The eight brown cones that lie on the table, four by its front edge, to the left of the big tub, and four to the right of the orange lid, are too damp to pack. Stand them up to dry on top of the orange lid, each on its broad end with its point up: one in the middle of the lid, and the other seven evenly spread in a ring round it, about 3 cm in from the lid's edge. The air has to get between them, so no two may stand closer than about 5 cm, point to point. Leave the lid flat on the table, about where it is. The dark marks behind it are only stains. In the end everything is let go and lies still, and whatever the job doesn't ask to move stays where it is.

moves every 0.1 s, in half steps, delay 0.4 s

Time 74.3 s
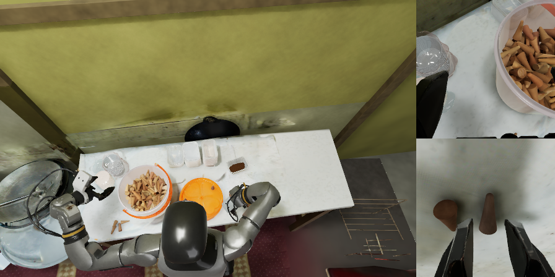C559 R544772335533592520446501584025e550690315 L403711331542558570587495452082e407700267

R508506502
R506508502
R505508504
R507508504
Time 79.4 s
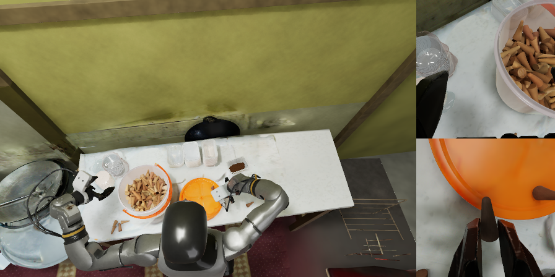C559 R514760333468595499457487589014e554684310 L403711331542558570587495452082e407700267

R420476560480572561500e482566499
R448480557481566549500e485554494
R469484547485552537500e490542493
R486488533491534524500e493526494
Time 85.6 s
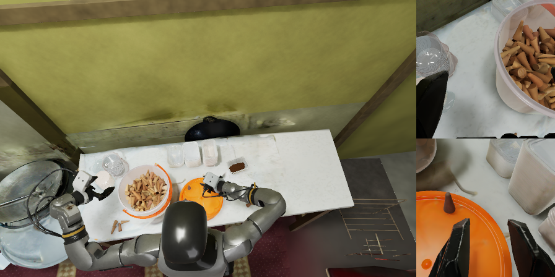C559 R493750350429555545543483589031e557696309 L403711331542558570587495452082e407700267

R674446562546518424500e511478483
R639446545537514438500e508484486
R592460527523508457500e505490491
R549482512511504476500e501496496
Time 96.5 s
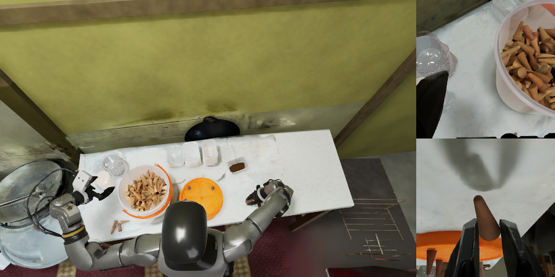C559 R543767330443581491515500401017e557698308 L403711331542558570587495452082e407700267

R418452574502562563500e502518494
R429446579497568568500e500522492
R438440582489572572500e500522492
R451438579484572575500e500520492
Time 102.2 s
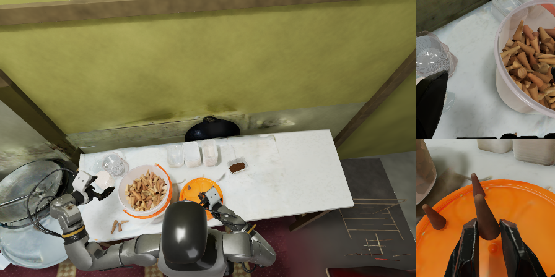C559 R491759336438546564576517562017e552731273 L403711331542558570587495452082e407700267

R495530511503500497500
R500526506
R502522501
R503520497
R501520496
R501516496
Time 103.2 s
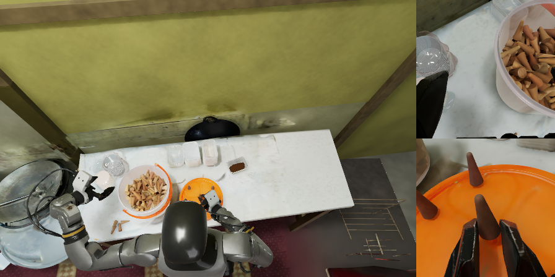C559 R491766336438546564577516562017e550732272 L403711331542558570587495452082e407700267

hold
R500502500500500500515
R500502500501500498515
R500502500500500500508
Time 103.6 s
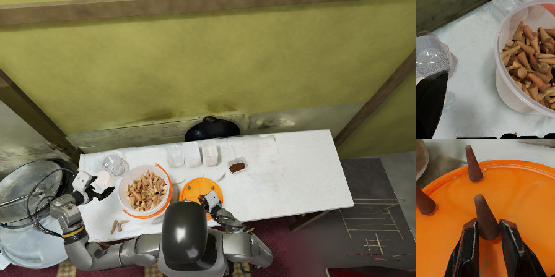C559 R491767335438546564577516562017e550732272 L403711331542558570587495452082e407700267

hold
hold
hold
R500480500
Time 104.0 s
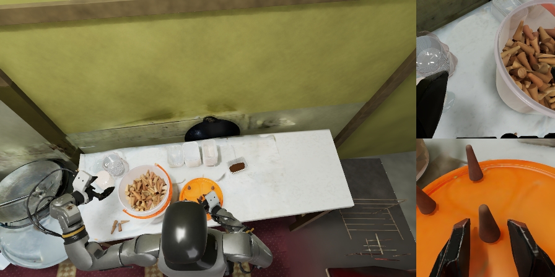C559 R491767335438545564577516562030e550732272 L403711331542558570587495452082e407700267

R500460500
R510432488
R519420477
R522412467
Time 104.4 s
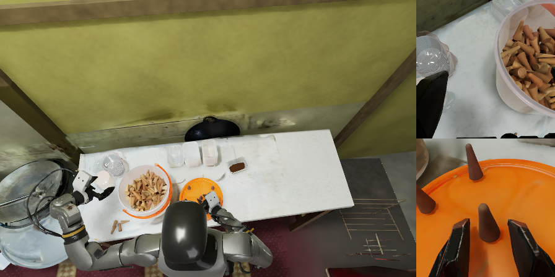C559 R491767335438546564577516562031e550732272 L403711331542558570587495452082e407700267

R520408466
R513436479
R502466492
R500488500
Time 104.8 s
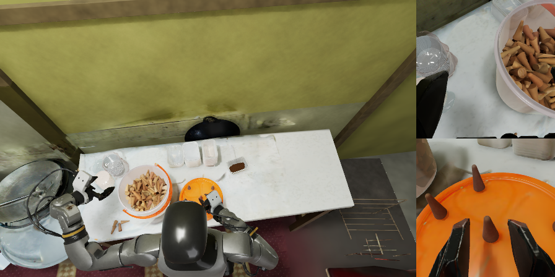C559 R494757333439547564577515562031e554729270 L403711331542558570587495452082e407700267

hold
R500496500
hold
hold
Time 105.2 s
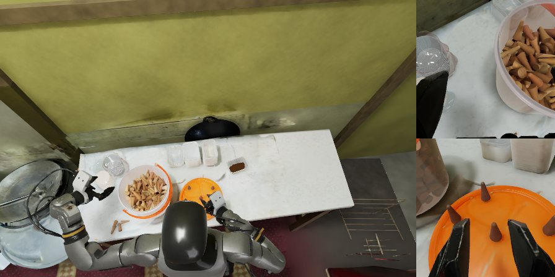C559 R495748329438546564577516562031e558724268 L403711331542558570587495452082e407700267

L497508495e501504496
L485532481496494499500e503514482
L471560458490488499500e508524461
L459580436487482502500e515528442
L451584412486478506500e524526426
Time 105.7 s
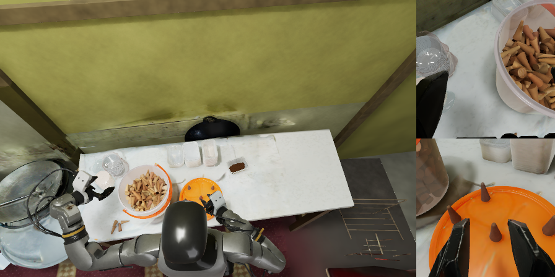C559 R496747329438545564577516562031e558724268 L403711331542558570587495452082e407700266

L450578393484474512500e534518414
L453564384485474516500e540506414
L459546386484476518500e542496421
L466526402486480519500e539490439
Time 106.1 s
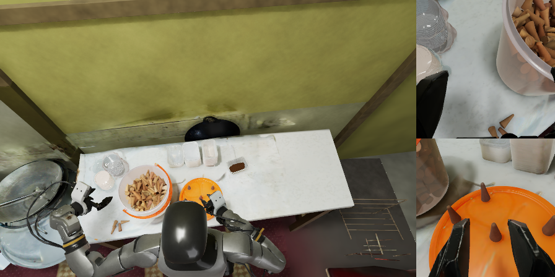C559 R496747329438545564577516562031e558724268 L399721324538562568591490459082e408704261

L479510436491488516500e526490460
L490500470497496510500e514494481
L495498488
L496498493
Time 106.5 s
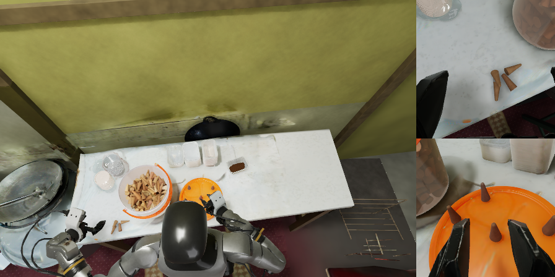C559 R496747329438545564577516562031e558724268 L390736301521573565597492478082e416705245

L496500493
L497500491
L497500491
L498500493
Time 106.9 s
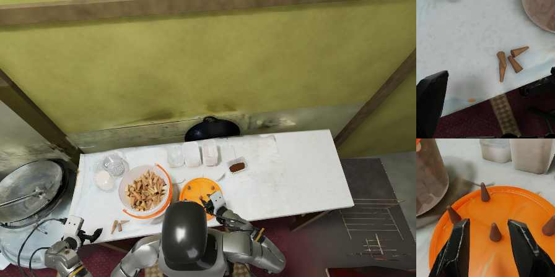C559 R496747329438545564577516562031e558724268 L388736296515575564598497480082e418705241

hold
hold
hold
hold
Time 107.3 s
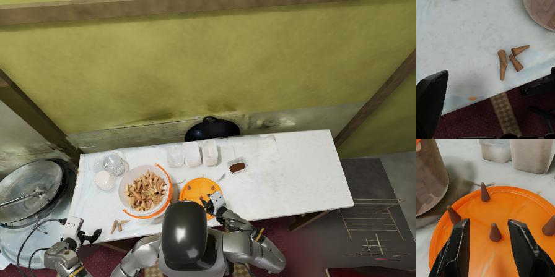C559 R496747329438545564577516562031e558724268 L388736295514576564598497481082e419705240

hold
L499504502498496499500e500502500
L501516502498490499500e505508497
L507532506499482498500e510520495
L516550509497476497500e517532492
L524564511493470496500e521540494
L533572508488468497500e525544495
L544576505485468495500e526546497
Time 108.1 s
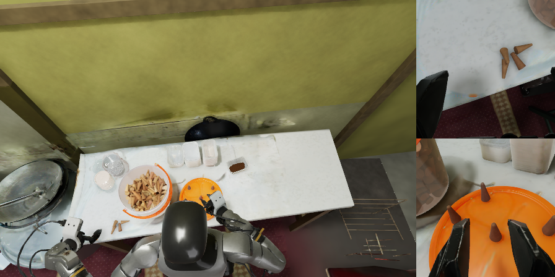C559 R496747329438545564577516562031e558724268 L387737294512576564599498484082e419705240

L553574503482472497500e529548500
L558568501482476499500e528546504
L559558497481482501500e527542506
L557546496483488501500e525536507
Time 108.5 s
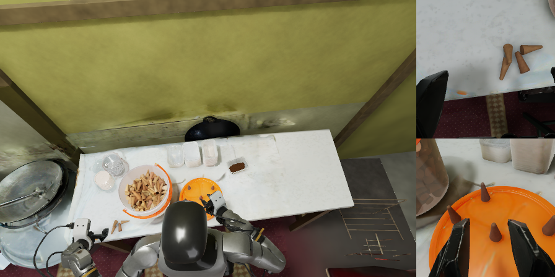C559 R496747329438545564577516562031e558724268 L390748295499578562600496506082e424712239

L548534500485494502500e519528508
L535522500489498501500e510518507
L522512502e505510506
L515506505
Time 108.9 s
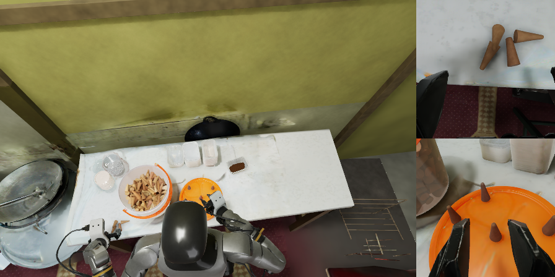C559 R496747329438545564577516562031e558724268 L399759294489584553597498523082e429720239

L512502508
L510502507
L509502505
L507502506
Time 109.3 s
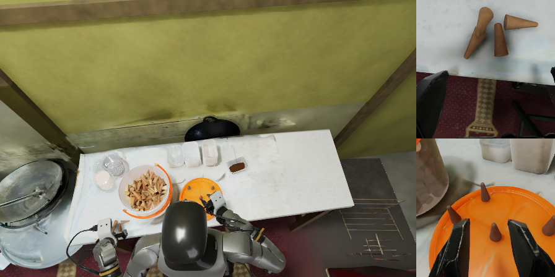C559 R496747329438545564577516562031e558724268 L403763293487587548596500526082e431723239

L505502506
L503500503
hold
hold
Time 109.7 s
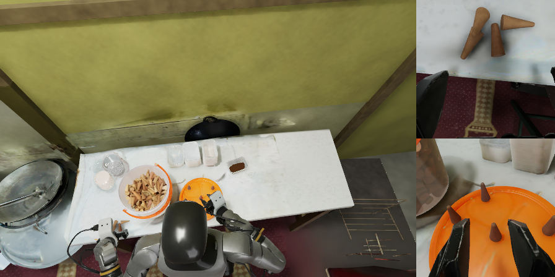C559 R496747329438545564577516562031e558724268 L404763294488587548597500526082e431724240

hold
hold
L499506502500500500460
L499512504500500500460
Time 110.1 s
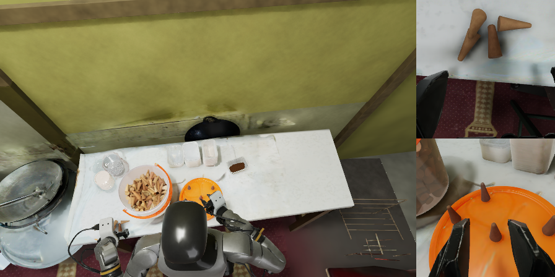C559 R496747329438545564577516562031e558724268 L405763294488587548597499525082e431724240

L496516505500500500463
L495518503500498500482
L495518503500498500493
L496518505
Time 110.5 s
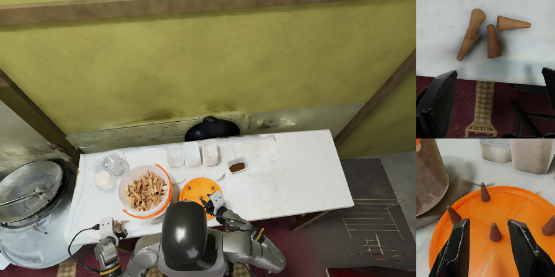C559 R496747329438545564577516562031e558724268 L405763294488587548597499524058e431724240

L496518505
L496516505
L496516505
L498516508
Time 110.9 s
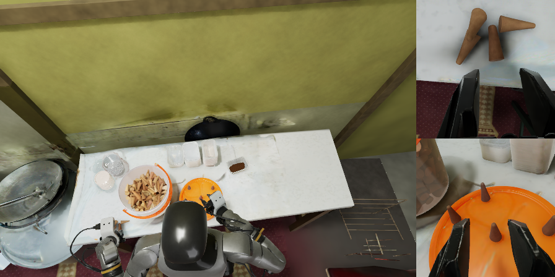C559 R496747329438545564577516562031e558724268 L404766295488587548597500524031e431725240

L498518508
L498518508
L496518505e495500503
L498516508e495500503
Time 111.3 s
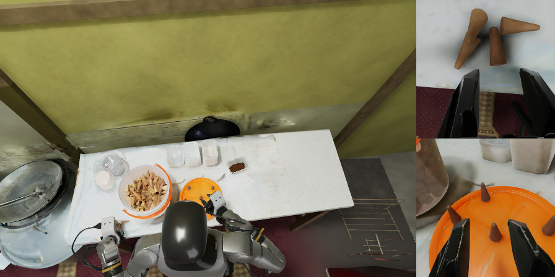C559 R496747329438545564577516562031e558724268 L404768296488587548597500524031e431726241

L500516508
L500514508
L500514508
L498514508
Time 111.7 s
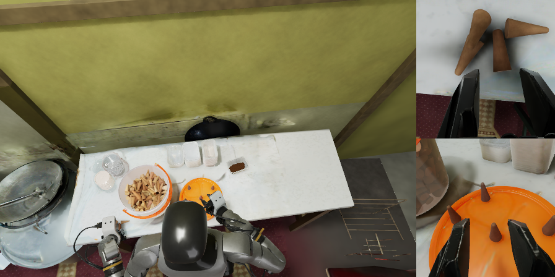C559 R496747329438545564577516562031e558724268 L403771297487587547597501525031e431726242

L498516508
L496516505
L500500500
L500500500500500500500
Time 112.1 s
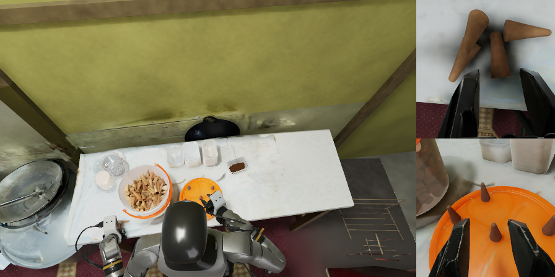C559 R496747329438545564577516562031e558724268 L403774298488587547597500525031e431727243

hold
hold
hold
L500500500500500500495
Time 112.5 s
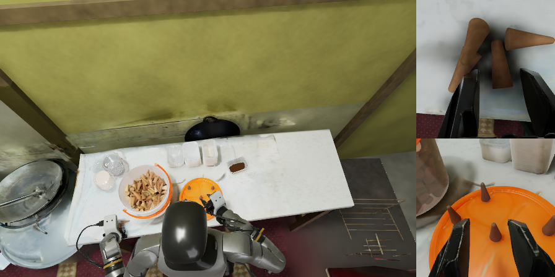C559 R496747329438545564577516562031e558724268 L403775300488586549597500524031e431727244

L500500500500500500495
L500500500500500500495
L501502498500500500495
L500500500500500500495
L500500500500500500495
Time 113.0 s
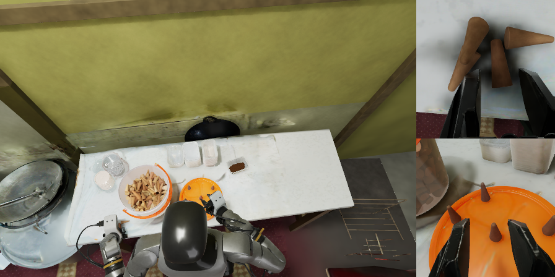C559 R496747329438545564577516562031e558724268 L403775300488586549597500524028e431727244

L501500498500500500495
L501500498500500500495
L500500500500500500495
L500500500500500500495
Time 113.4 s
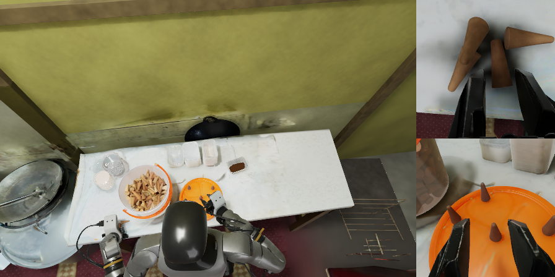C559 R496747329438545564577516562031e558724268 L403775300487586549597501524022e431727244

L500500500500500500495
L500500500500500500495
L500500500500500500495
L500500500500500500495
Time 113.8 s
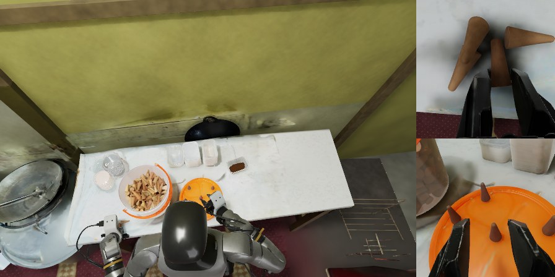C559 R496747329438545564577516562031e558724268 L403775300487586549597501524016e431727244

L497498495500500500508
L497496489
L497490491
L495484494
